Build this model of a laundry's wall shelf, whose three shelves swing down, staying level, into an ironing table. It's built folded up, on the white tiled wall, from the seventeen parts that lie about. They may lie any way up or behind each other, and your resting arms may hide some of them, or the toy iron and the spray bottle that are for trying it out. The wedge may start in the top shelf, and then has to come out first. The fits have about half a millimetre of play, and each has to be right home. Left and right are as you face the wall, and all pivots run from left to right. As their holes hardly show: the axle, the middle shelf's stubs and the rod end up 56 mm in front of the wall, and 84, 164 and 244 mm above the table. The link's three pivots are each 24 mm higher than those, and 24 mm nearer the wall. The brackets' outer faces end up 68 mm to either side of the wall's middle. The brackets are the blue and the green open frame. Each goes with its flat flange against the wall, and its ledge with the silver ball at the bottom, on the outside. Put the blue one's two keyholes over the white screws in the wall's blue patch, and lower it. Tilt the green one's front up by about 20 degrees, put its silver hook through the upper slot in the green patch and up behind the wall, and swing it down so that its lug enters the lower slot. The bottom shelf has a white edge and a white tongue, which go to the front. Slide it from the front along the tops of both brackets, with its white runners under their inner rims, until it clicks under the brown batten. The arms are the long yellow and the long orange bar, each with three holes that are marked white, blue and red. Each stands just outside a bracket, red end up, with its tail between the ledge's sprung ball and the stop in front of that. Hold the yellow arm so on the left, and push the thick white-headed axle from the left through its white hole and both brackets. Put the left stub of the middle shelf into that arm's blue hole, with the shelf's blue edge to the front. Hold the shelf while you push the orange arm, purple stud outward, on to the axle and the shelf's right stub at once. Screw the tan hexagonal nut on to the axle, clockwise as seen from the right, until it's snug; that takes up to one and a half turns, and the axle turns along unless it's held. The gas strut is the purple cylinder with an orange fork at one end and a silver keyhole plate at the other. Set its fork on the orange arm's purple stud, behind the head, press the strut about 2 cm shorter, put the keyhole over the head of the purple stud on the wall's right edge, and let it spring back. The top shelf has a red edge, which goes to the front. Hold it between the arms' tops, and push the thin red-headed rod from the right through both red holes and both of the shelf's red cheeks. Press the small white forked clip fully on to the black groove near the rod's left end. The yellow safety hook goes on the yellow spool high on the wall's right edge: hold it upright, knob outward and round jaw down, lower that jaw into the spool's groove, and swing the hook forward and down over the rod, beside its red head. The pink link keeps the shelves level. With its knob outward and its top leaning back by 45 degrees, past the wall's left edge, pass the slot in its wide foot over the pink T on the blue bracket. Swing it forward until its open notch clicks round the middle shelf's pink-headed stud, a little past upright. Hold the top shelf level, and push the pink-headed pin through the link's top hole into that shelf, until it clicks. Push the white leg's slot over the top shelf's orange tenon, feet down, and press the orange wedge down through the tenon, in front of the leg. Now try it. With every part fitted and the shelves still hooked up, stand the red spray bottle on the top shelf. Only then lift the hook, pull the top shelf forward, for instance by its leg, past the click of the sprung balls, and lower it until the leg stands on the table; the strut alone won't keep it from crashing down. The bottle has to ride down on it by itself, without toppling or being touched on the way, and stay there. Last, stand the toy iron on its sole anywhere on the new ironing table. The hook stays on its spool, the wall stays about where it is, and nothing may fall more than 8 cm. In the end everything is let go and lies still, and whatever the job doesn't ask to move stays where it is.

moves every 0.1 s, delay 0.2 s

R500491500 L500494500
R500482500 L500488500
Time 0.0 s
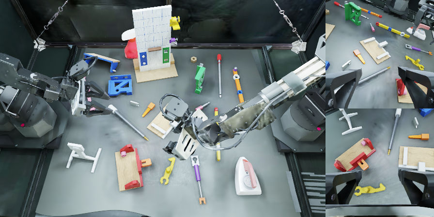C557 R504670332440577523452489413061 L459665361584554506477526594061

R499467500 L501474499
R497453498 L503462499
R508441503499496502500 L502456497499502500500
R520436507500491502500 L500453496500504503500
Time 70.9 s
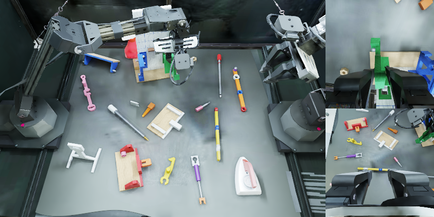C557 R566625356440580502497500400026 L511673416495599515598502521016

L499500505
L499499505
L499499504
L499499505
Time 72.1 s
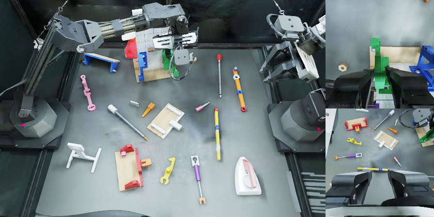C557 R566625356440580502497500400026 L510673420495599514597502523016

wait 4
L499498501501500500490
L498496500
L498496500504500501490
L499496500506500501490
L499497499507500501490
L498498500507500501490
L498497500507500500490
L498497500507500500490
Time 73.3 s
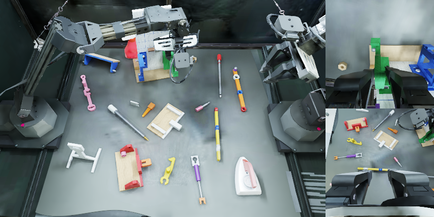C557 R566625356440580502497500400026 L510674420493598520598502522016

L498496500507499500490
L499497500508499500490
L498495500505499500490
L498494501503499500490
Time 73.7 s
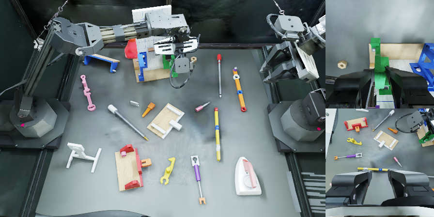C557 R566625356440580502497500400026 L510675420492596527598502522016

L498494501
L498493501
L499493500
L498493501
L499494500
L499494501
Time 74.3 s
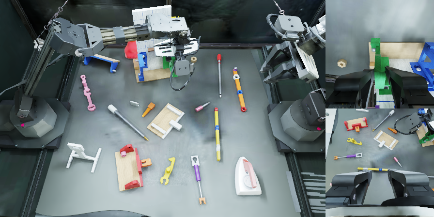C557 R566625356440580502497500400026 L510675420491595530598502522016

L499496501
L499498501
hold
hold
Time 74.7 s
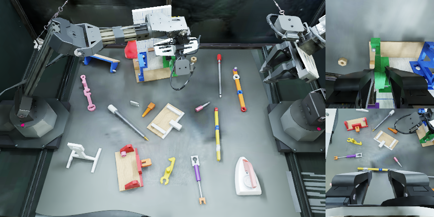C557 R566625356440580502497500400026 L510674420492595531597501522016

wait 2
L499501500502500500490
L499503500505500501490
L499503500507500501490
L499503501508500502490
